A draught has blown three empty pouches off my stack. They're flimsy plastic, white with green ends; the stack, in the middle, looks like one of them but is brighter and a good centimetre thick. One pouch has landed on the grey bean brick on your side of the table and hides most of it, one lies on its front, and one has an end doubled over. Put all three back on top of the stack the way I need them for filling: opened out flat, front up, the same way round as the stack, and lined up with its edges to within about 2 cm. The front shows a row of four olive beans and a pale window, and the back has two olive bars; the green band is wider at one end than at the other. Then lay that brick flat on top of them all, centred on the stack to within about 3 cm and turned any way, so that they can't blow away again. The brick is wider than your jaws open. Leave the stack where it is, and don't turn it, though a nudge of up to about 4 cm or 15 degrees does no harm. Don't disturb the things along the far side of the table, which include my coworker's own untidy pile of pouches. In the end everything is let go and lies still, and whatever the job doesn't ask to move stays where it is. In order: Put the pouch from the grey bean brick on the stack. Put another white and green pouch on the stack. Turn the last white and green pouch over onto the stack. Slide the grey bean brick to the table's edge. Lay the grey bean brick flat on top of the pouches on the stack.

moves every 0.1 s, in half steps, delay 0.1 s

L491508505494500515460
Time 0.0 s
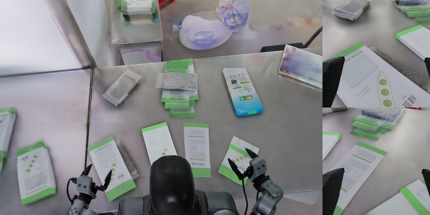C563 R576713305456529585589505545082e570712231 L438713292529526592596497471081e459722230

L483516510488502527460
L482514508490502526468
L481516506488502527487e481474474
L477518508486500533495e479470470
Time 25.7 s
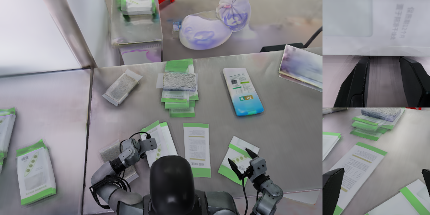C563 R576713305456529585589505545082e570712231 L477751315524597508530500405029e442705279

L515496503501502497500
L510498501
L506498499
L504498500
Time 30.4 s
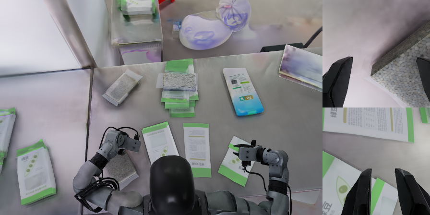C563 R577724314440571537508460591023e590694252 L455739321506599510472511405064e433687273

R507518512504468470500 L460498515507524512500
R509518511501468470500e504474539 L460498515507526512500
R509520509501468470500e505468538 L459498513506526510500
R508522507500468468500 L459498513506526510500
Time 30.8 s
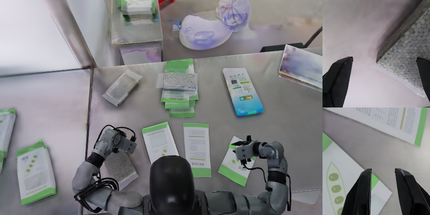C563 R577727317447580527483459589023e591692260 L449739323502599513457513411064e433686273

R505524509502468471500 L459496513506524510500
R507522508503468469500 L458496512506524510500
R510522506501470470500e497484527 L460498511506524510500
R508514502502480478500e501478518 L472500507502516508500
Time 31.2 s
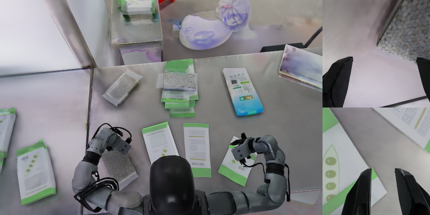C563 R577731318457589519458463583023e591689265 L443739326499599517442513420064e433686273

R508514502501482481500 L473500506502514508500
R505514504501482481500 L474498507504514507500
R505510509503480480500 L474498507504514507500
R506512506503482480500 L476500506503514505500
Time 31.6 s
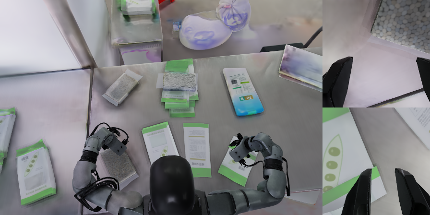C563 R578734318466593514444469576023e590688268 L439739327497598519434512426064e433686274

R505512504504482482500 L476500506503514505500
R504508507504482482500e499490510 L476500506501512506500
R502504508504484486500e499488510 L480500504501510506500
R504506507504486486500 L480500502501510506500
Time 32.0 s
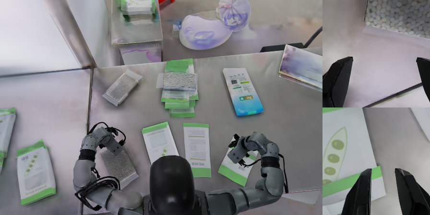C563 R578737318474596511434474570023e590688270 L437739329496598521427512432064e434685275

R503506505502488487500 L480500502502508503500
R502502508505488488500 L483500503502508503500
R500502509503488489500 L483500503502506503500
R502502508503490489500 L485500502500508504500
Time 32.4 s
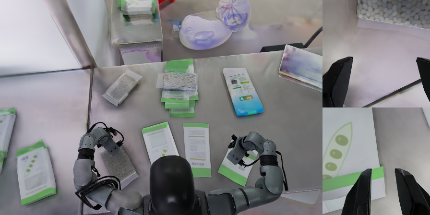C563 R578739318481598509426480564023e589688271 L434739330495597523423511438064e434685276

R501500511504490491500 L485500502500506504500
R502500508503490489500 L485500502502506503500
R500500509504490491500 L485500502502506503500
R502502508505490488500 L485500502501506502500
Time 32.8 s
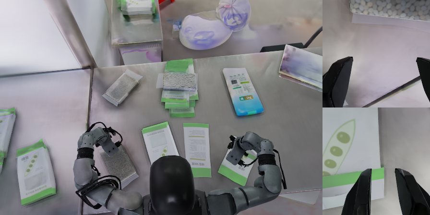C563 R578740318486599508421484559023e589689272 L433739330494597524419510442064e435685277

R503502510506490490500 L483500503499506503500
R501500511506488490500 L482500501500506504500
R501500511504490491500 L482500501500506504500
R501498511503492494500 L486500499
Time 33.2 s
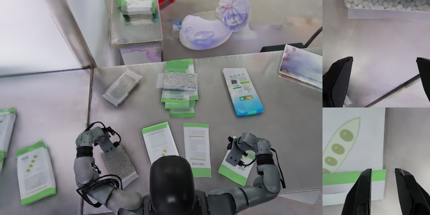C563 R579742318491599508417488555023e589689272 L431738331494597525417509446064e435685278

R500496509504496495500 L487500498
R502494508 L494502497
R500492509 L496502497
R502490512 L496502497
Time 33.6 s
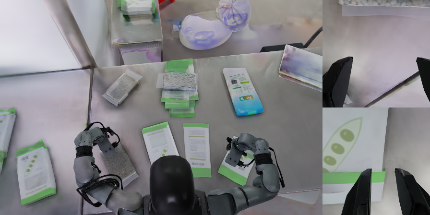C563 R578743318493599507415490551023e589690273 L430738331493596526415508448064e436685279

R503492510 L495500498
R503492510 L495500498
R503496505
R502498503
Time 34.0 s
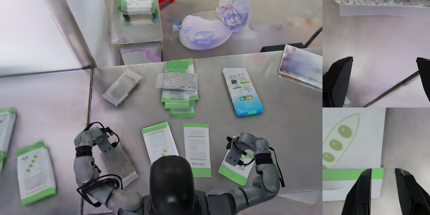C563 R578742319493599509415489551023e589690273 L429739331493596525416508447064e436685279

hold
hold
R501514502
R502526503
R502530503
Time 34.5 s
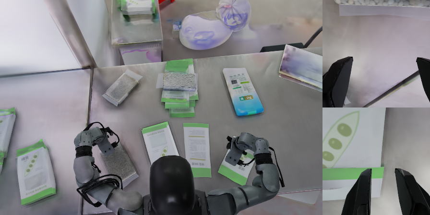C563 R578743319493599510415489551023e588690273 L429738331493596525416508447064e436685279

R501520502
R500518500
R498518501
R499520498
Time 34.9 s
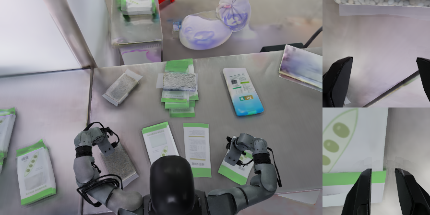C563 R579746320494599510415489552023e588692274 L429738331493596525416508447064e436685279

R499518498
R499518498
R497520499
R497516499
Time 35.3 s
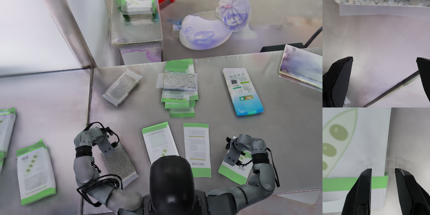C563 R579749320494599510415489552023e587694274 L429738331493596525416508447064e436685279

R498510497497500499477
R498506497497500499477
R496504497498500501490
R495504498498498501492
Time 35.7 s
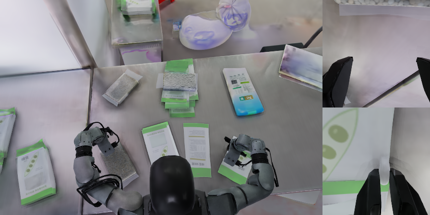C563 R579750320494599510415489552009e587694275 L429738331493596525416508447064e436685279

R495504498498498501492
R496502497498498501492
hold
hold
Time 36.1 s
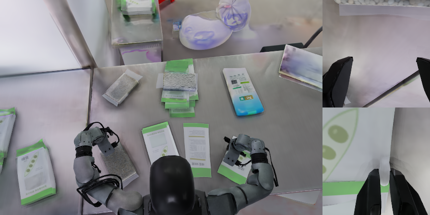C563 R579751320494599510415490552009e587694275 L429738331493596525416508447064e436685279

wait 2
R504462495
R510426492
R508398493
R500394496
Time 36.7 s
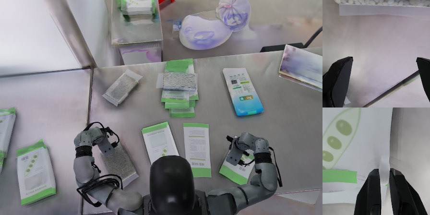C563 R581743319495599509415491552009e588690274 L429738331493596525416508447064e436685279

R493392499
R487394501
R485396502
R484398500e491438505
